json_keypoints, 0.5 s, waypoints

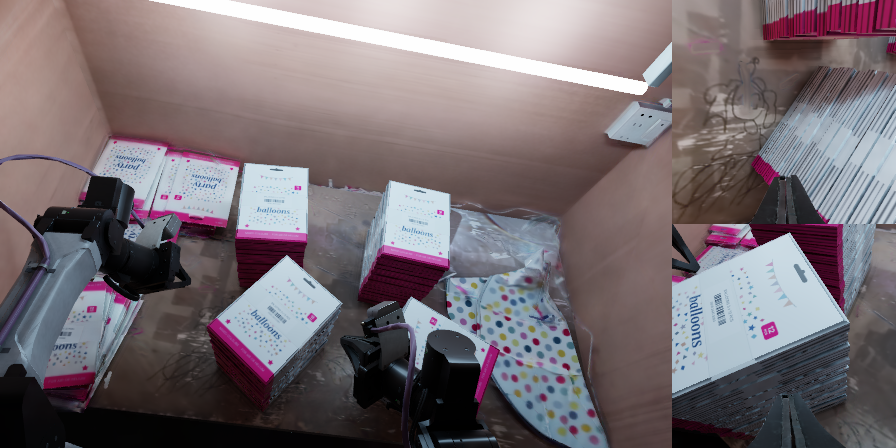R 221 -110 256, 59 62 -53, 58 -77 -25, 0. L 318 176 182, 20 -51 -83, 8 -84 54, 0. Camera 9 -8 893, 55 -8 -83, 8 -98 15
{"right": {"points": [150.4, -183.6, 319.0, 214.9, -102.1, 258.2, 226.5, -117.5, 253.1]}, "left": {"points": [294.7, 237.9, 281.8, 319.2, 167.7, 187.0, 317.6, 184.5, 176.3]}}

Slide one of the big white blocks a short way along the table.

{"right": {"points": [144.2, -163.2, 231.8, 197.0, -69.4, 177.7, 210.3, -82.8, 171.2]}, "left": {"points": [300.4, 213.2, 228.6, 307.7, 123.0, 149.2, 303.6, 136.9, 135.5]}}
